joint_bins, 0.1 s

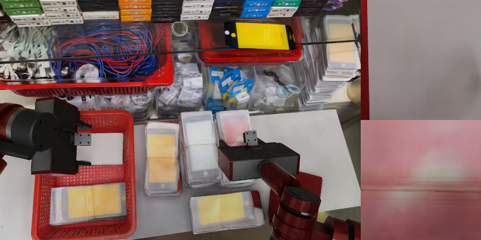R joints 151 -117 -2 36 34 -66 -103, 509 -47 78, 52 0 -85, -1 -100 0, 78. L joints -138 -78 144 -46 -63 67 74, 547 329 61, 4 -35 -93, -100 6 -7, 78. Camera 367 208 781, 29 -15 -94, -12 -99 12

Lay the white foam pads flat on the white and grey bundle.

127 128 127 126 128 130 128 255 129 127 128 130 128 127 130 254
